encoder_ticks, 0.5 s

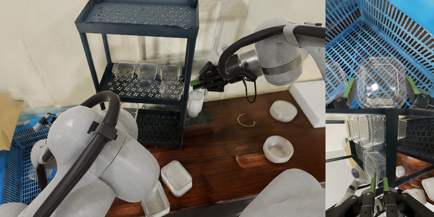R joints 28 -27 -41 -144 50 118 -20, 447 -223 365, 21 84 -50, -12 -48 -87, 17. L joints 100 -47 -121 -149 -37 178 -50, 486 357 60, 31 52 -79, 85 -53 -1, 88. Camera -117 -2 925, 64 -12 -76, -18 -98 0
2368,1739,1585,405,2613,3387,1819,17,3184,1512,675,348,1623,4070,1480,88

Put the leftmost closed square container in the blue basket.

2368,1739,1585,405,2613,3387,1819,18,3192,1492,668,358,1605,4074,1480,75
